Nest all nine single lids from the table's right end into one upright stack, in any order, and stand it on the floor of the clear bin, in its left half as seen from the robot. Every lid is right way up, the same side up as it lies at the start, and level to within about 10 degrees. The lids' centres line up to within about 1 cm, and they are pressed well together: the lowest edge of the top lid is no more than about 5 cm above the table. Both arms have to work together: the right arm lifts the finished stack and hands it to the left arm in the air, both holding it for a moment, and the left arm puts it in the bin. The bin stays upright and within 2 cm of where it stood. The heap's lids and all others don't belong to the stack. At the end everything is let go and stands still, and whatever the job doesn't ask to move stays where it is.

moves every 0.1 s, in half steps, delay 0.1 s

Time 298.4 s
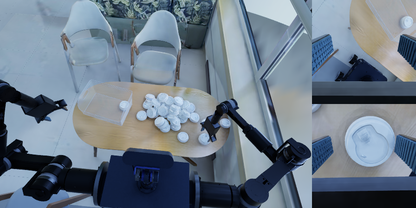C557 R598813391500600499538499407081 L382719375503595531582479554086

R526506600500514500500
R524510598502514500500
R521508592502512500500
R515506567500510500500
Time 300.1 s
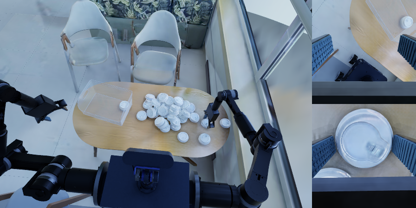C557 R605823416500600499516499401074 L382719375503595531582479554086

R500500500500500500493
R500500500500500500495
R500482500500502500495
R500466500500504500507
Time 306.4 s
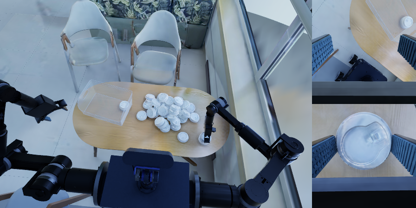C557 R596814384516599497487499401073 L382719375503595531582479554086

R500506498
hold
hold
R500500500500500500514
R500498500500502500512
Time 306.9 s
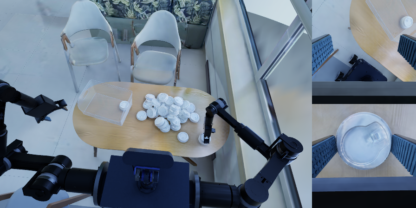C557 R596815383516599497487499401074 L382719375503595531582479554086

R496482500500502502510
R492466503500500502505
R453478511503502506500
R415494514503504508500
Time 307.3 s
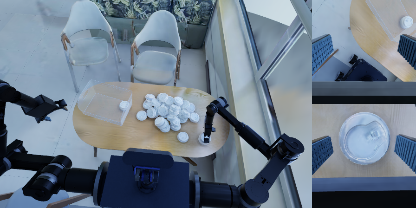C557 R593811385514599497485499401081 L382719375503595531582479554086

R393508517501502510500
R389514517501502512500
R391516517501502512500
R395516516501502512500
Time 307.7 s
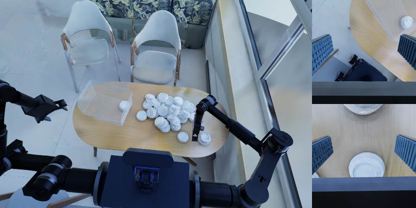C557 R567813389504600498483499401081 L382719375503595531582479554086

R421512512501504510500
R448508507501502508500
R476502502
R494500501
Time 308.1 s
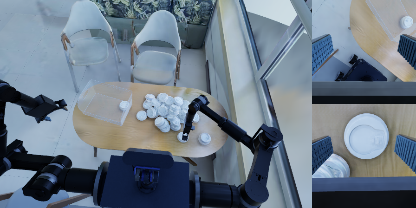C557 R558815390500600499482499402081 L382719375503595531582479554086

hold
hold
R498516496502502500500
R497534492
R499540492500500500495
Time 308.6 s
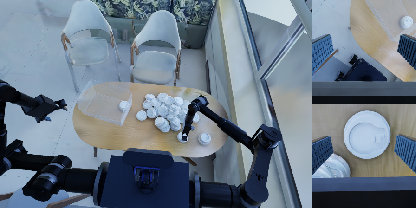C557 R557819389500600500481500402081 L382719375503595531582479554086

R502536496500500500495
R500520498500500500495
R500508498500500500493
R500502500500500500493
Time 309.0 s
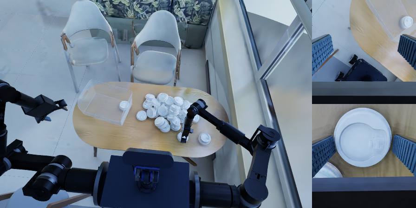C557 R557823389500600500481500402076 L382719375503595531582479554086

R500500500500500500495
R500500500500500500493
R500500500500500500495
R500480500500500500495
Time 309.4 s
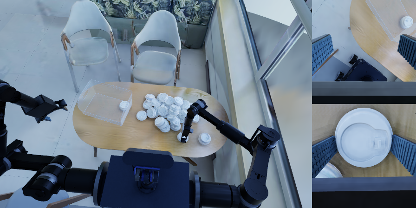C557 R557823389500600500481500402073 L382719375503595531582479554086

R500460500500500500507
R534444499
R566434494500498500500
R600450490500496500500
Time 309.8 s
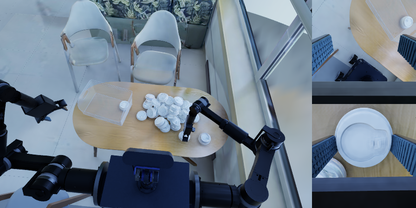C557 R564813388499600500482499402073 L382719375503595531582479554086

R617468488
R623478486500498500500
R621478484
R587506489500500500500
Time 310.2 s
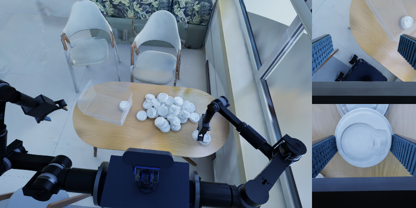C557 R588807385499600500485499401073 L382719375503595531582479554086

R554534495
R524538496
R508530497
R500516498
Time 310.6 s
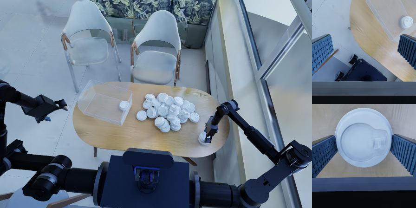C557 R595813384499600499485499401073 L382719375503595531582479554086

R500504498
hold
hold
R500500500500498500514
R500500500500498500512
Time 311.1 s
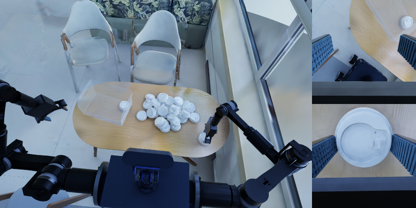C557 R595813384499600499486499401073 L382719375503595531582479554086

R499480506500502500510
R495462515502506502505
R484474560507512505500
R474496601507516507500
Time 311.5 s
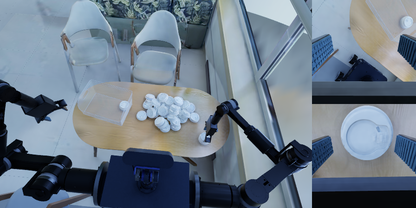C557 R594809389498600501481501402081 L382719375503595531582479554086

R465508618509518509500
R464512622509520509500
R466512620509522509500
R463512616511520509500
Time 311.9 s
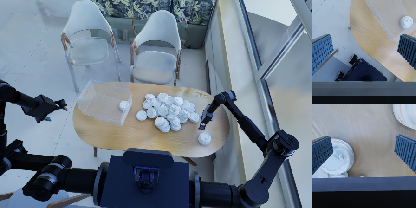C557 R588811415492599509466506406081 L382719375503595531582479554086

R472514585509516507500
R479514554507514505500
R486508523502508504500
R497502506
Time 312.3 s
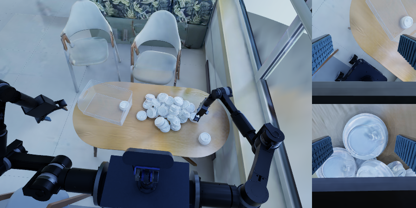C557 R583813428489598515456508411081 L382719375503595531582479554086

hold
hold
hold
R498516496502498504500
R495530492503498508500
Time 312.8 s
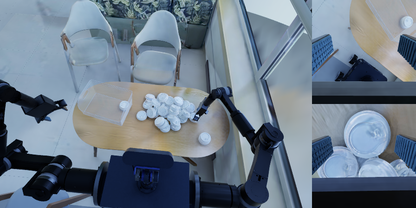C557 R583814428488598515456508411081 L382719375503595531582479554086

R498536496501500506495
R496534500500500504495
R496520500500500502495
R498506500500500502493
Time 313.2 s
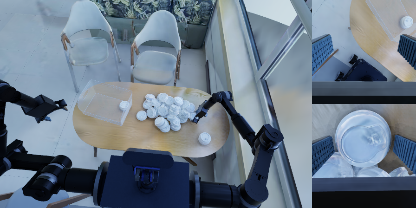C557 R582821427484598516456507411076 L382719375503595531582479554086

R500500500500500500493
R500500500500500500495
R500500500500500500493
R500500500500500500495
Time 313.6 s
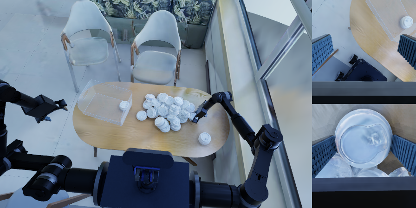C557 R582821427484597516456507411073 L382719375503595531582479554086

R500482498500498500495
R502466496500498500507
R511448471497488494500
R519436444495480490500
